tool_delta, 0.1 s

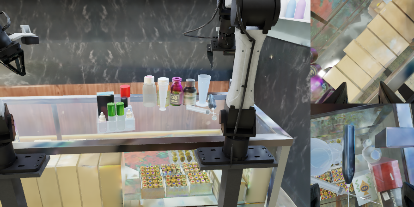R 258 227 928, 7 93 37, 99 -2 -13, 80. L -428 206 758, 24 93 27, 74 1 -67, 33. Camera 409, 0 39 92, 100 0 0

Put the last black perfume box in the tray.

R526531499502506500501 L500500500500500500499
